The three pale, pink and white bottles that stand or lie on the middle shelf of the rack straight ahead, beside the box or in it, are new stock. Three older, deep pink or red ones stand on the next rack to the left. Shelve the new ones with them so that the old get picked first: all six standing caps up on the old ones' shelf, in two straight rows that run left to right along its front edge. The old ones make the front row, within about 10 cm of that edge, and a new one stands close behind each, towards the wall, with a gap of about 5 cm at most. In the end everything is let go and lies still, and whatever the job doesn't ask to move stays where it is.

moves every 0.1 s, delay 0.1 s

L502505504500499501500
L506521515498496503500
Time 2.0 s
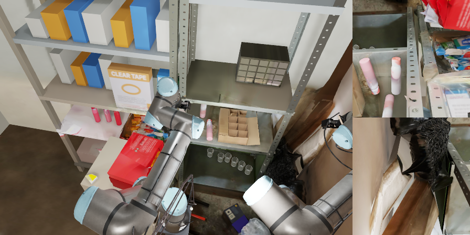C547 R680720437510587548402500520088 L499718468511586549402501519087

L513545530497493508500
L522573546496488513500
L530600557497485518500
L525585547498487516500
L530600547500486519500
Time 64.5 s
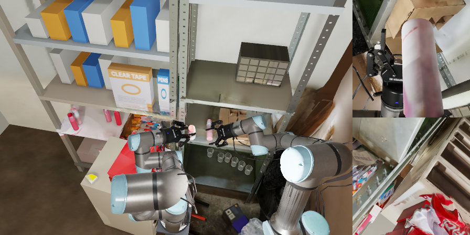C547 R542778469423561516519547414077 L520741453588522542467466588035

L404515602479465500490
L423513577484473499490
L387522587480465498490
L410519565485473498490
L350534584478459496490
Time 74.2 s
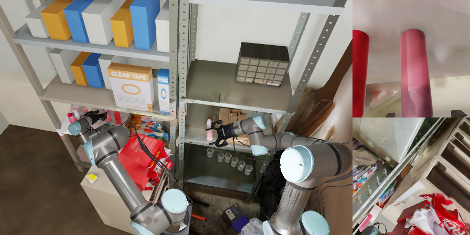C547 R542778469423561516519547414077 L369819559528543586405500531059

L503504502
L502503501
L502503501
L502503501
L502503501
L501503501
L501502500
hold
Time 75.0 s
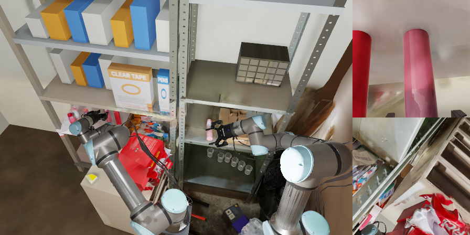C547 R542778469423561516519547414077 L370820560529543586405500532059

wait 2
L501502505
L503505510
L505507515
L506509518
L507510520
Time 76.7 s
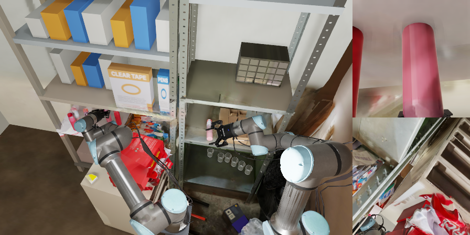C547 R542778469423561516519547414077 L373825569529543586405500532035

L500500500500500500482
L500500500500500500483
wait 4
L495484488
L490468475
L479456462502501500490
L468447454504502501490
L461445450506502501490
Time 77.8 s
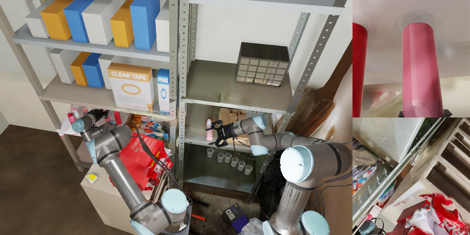C547 R542778469423561516519547414077 L371819563530542586405500533035

L457446448507503501490
L455446447508503501490
L454446446508503502490
L464458459506502501490
L475470471504501501490
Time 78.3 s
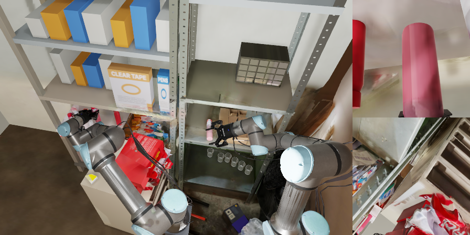C547 R542778469423561516519547414077 L359804548532536588406496535035

L485481483
L493489491
L496493496
L498495498
L499495499
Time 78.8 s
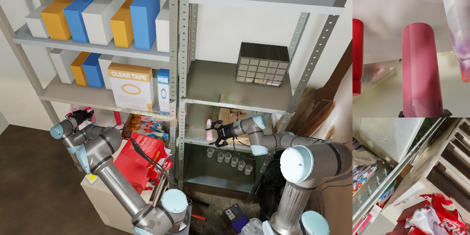C547 R542778469423561516519547414077 L355800544532535588407496535035

L499496499
L499496499
L499496499
L499496500
L499496500
L500497500
L500498500
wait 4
L481523504497495500490
L448567508492484498490
L432590509490478497490
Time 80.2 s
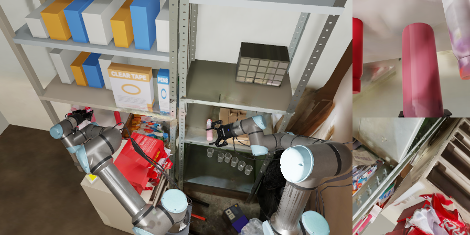C547 R542778469423561516519547414077 L354800543531535588406495534035

L440582507491481497490
L457560504493486498490
L475536502496492499490
L488519501498496499490
L494511500
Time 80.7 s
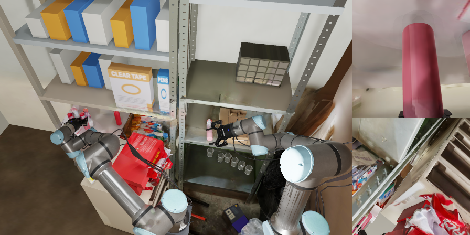C547 R542778469423561516519547414077 L339820545517542589402500519035

L497507500
L499505500
L499504500
L500503500
L500503500
L500503500
L500503500
L500503500
L500503500
L500503500
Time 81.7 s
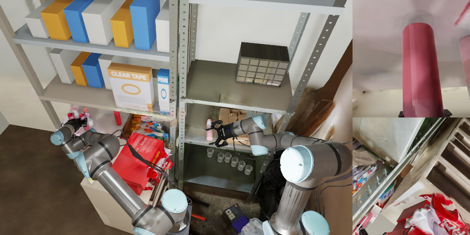C547 R542778469423561516519547414077 L338821545516542589402500518035

hold
hold
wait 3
L500504500
L500508500
L500510500
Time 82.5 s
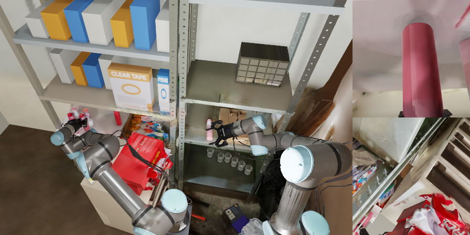C547 R542778469423561516519547414077 L338822545516542589402501518035

L500510500
L500507500500500500525
L500505500500500500525
L500502500500500500525
L500501500500500500525
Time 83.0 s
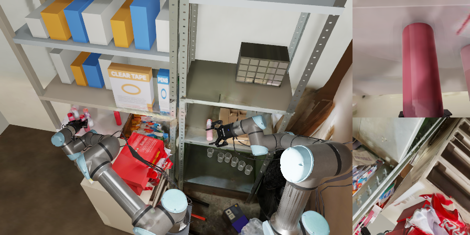C547 R542778469423561516519547414077 L338825545516542589402501518035

L499497494500500500524
L497493488500500500508
L495484474
L492472463
L505463455495497504500
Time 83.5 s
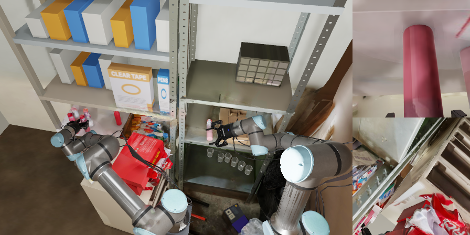C547 R542778469423561516519547414077 L337823541516542589402501518060

L520457450491493507500
L534453448486490511500
L544450446483488513500
L550449446481488514500
L540461458485490511500
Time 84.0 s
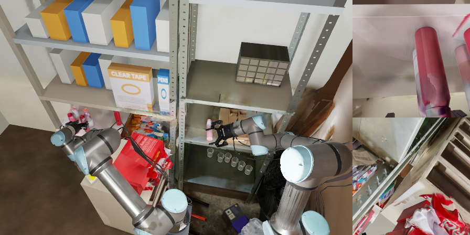C547 R542778469423561516519547414077 L344812529507552585401495511060

L541461457485490511500
L542460456485490511500
L545456453483489512500
L549452449482488513500
L551451447481487514500
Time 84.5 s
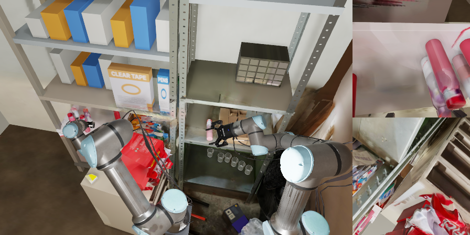C547 R542778469423561516519547414077 L358798515489567573401484500060

L553450445480487514500
L540461457485490511500
L541461457485490511500
L541460456484490511500
L545456453483488512500
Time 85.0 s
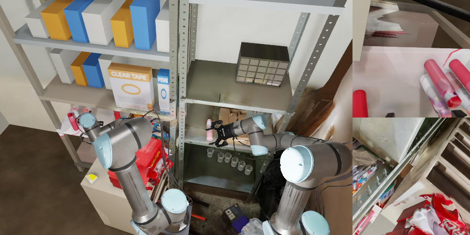C547 R542778469423561516519547414077 L371786503474576559404472493060

L536465462486491510500
L526475472490493507500
L515486483494496505500
L508493491497498502500
L504497495
